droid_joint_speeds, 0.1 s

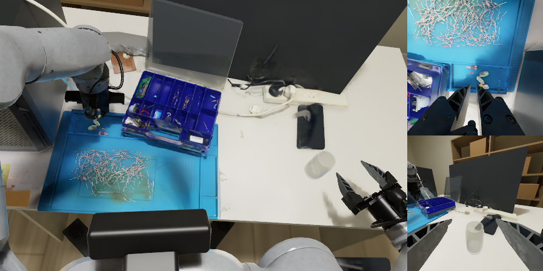R joints 52 61 -34 -87 39 -1 71, 276 -494 147, 92 37 -14, 37 -93 0, 82. L joints -24 -83 69 -73 -1 -42 -22, 491 142 56, 1 1 -100, 2 100 1, 10. Camera 1 0 843, 47 -16 -87, -7 -99 14

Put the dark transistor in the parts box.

[0.00, 0.00, 0.00, 0.00, 0.00, 0.00, 0.00, 0.00, 0.08, 0.00, 0.01, -0.21, 0.22, 0.22, 0.11, 0.55]
